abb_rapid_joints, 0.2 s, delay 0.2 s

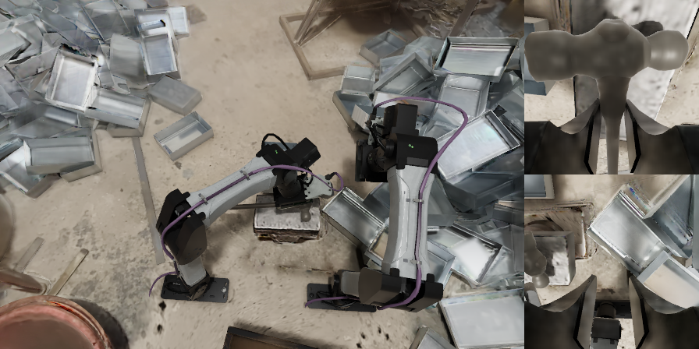R joints -6 77 97 -81 -3 -5, 257 -241 283, 48 0 -87, 0 -100 -1, 34. L joints -48 98 90 -67 10 36, 226 -42 162, 6 -31 -95, -100 -10 -3, 23. Camera -142 5 919, 52 3 -85, 6 -100 0
T_ROB_R: MoveAbsJ [-5.8,77.0,96.9,-80.8,-3.0,-5.0], vmax, fine, tool0;
T_ROB_R: g_MoveTo 34.2;
T_ROB_L: MoveAbsJ [-47.6,97.8,90.0,-66.5,9.7,35.5], vmax, fine, tool0;
T_ROB_L: g_MoveTo 23.3;

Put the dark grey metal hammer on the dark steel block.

T_ROB_R: g_MoveTo 34.5;
T_ROB_L: MoveAbsJ [-48.8,98.8,88.2,-65.7,12.3,39.2], vmax, fine, tool0;
T_ROB_L: g_MoveTo 0.0;
